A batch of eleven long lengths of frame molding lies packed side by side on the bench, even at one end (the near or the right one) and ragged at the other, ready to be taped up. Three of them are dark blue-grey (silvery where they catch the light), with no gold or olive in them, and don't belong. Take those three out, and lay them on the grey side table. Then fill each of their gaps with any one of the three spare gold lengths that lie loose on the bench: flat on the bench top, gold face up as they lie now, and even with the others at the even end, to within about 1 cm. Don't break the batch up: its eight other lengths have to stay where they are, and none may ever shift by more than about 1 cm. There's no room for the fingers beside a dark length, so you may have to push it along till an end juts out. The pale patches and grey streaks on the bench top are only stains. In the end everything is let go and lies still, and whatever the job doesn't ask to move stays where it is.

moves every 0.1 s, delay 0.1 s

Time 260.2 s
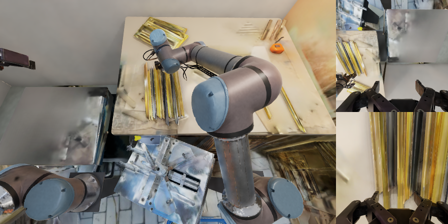C566 R505690404519596522402520495088 L389588323500589546400501499088

R500490491
R499481494
R499481496
R499486497
R499491499
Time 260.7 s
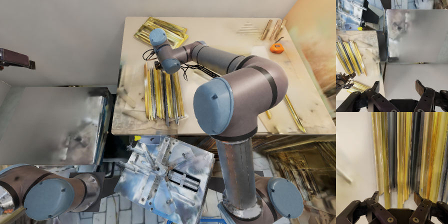C566 R505686402519596522402520495088 L389588323500589546400501499088

R499495500
R499497500
hold
hold
hold
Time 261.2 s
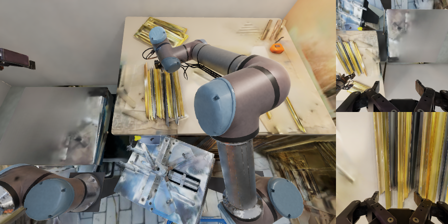C566 R505685402519596522402520495088 L389588323500589546400501499088

R496500504
R486501516
R472502530
R460506541
R453507547
R453507544
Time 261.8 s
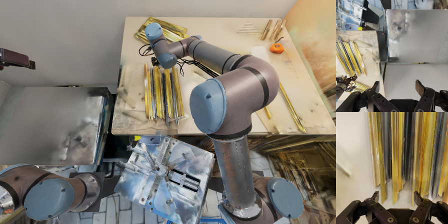C566 R498684410518596523402520495088 L389588323500589546400501499088

R461507535
R473507523
R484507513
R492506506
R497506503
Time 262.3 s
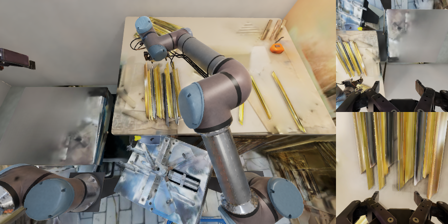C566 R488684418518596523402520495088 L389588323500589546400501499088

R499505501
R500505500
R500504499
R501502499
hold
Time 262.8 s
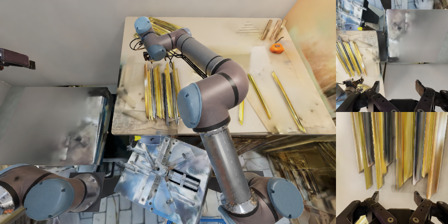C566 R488686419519596522402520495088 L389588323500589546400501499088

hold
hold
hold
R500498500
R500497501
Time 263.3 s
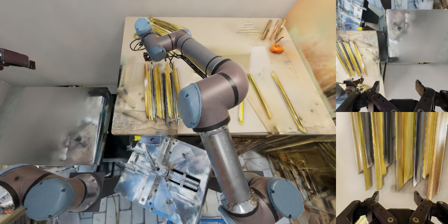C566 R488687418519596522402520495088 L389588323500589546400501499088

R500497501
R500497501
R500498501
hold
hold
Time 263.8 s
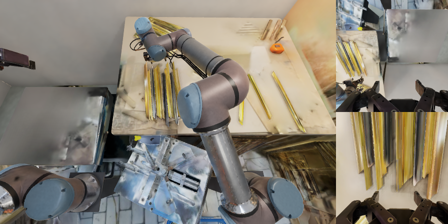C566 R488686418519596522402520495088 L389588323500589546400501499088

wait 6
R499505499
R499508498
R499513498
R499518498
R499517492
R499513486
R499509480
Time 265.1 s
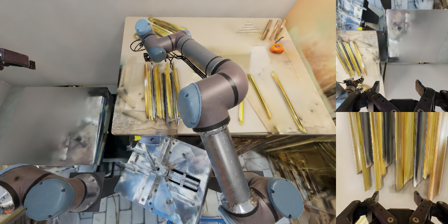C566 R488689418519596522402520495088 L389588323500589546400501499088

R500505477
R499499476
R500499475
R500499480
R500499480
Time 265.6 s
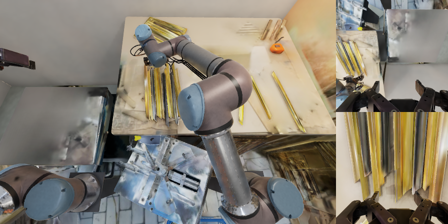C566 R488690411519596522402520495088 L389588323500589546400501499088

R500499480
R500499478
R500499476
R500499475
R500499475
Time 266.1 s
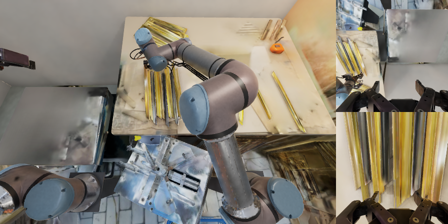C566 R488690405519596522402520495088 L389588323500589546400501499088

R500499480
R500489486
R499479492
R500465486500500500460
R501454477500500500460
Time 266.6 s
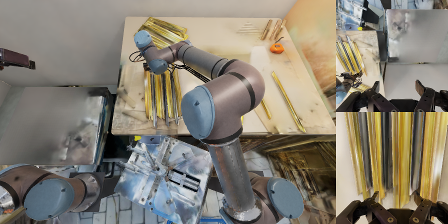C566 R488687400519596522402520495088 L389588323500589546400501499088

R501461479500500500460
R501472483
R501483489500500500473
R500492494500500500488
R500496496
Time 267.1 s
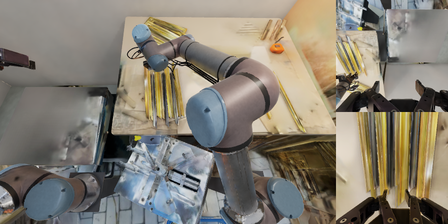C566 R489678396518596522402520495048 L389588323500589546400501499088

R499498497
R499499498
hold
hold
hold
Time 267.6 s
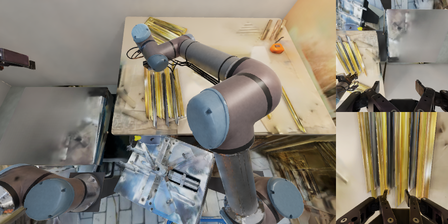C566 R488677395518596522402520495046 L389588323500589546400501499088

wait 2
R498502490498500501500
R491504463493499505500
R483507428487498511500
R476507395482498515500
R475506380479498517500
R479504392482499515500
R486502421487499511500
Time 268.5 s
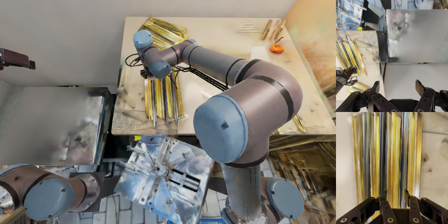C566 R482679370506600507401506491046 L389588323500589546400501499088

R492501451492500507500
R496500474496500504500
R498500487
R499500494
R499500497
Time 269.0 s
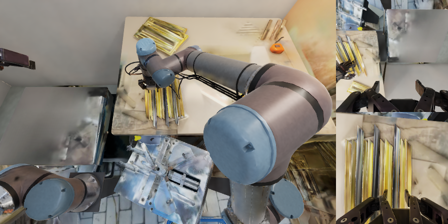C566 R480680358500600500400500491046 L389588323500589546400501499088

hold
hold
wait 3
R499501491
R497503465
R497507430
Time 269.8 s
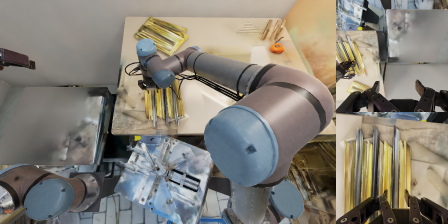C566 R480680356499600500400499491046 L389588323500589546400501499088

R499511396
R505514373
R506512396
R511512400
R512510421
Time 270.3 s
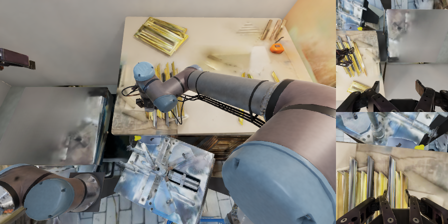C566 R480683326499600500400499491046 L389588323500589546400501499088

R510507444
R507504465
R505502481
R503501491
R502501496
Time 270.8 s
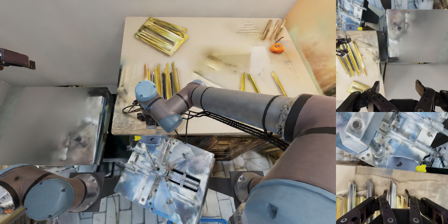C566 R482684312499600500400499491046 L389588323500589546400501499088

R501501498
hold
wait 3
R500506501
R500512501
R501518501
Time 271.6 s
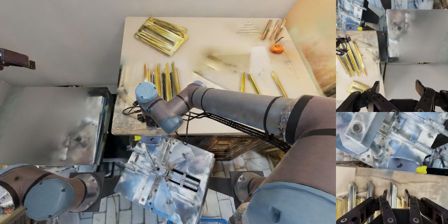C566 R482685312499600501400499491046 L389588323500589546400501499088

R502523500
R502519500499500499460
R501513500499500499460
R501508500499500499460
R501505501
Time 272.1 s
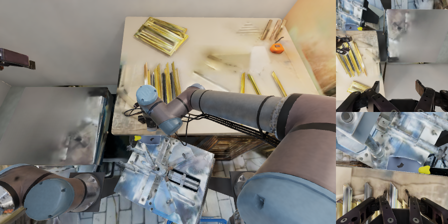C566 R482690311500600500400500491031 L389588323500589546400501499088

R501503501500500500469
R501502501500500500480
R501502501500500500480
R501502500500500500480
R501502500
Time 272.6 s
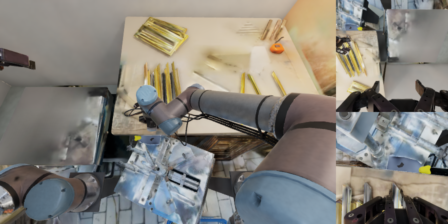C566 R482690312500600500400500491020 L389588323500589546400501499088

R501502500
R501502500
R501502500
R501490500
R501477500
R495461497
R487447496
R480446493
R475449490
R472452489
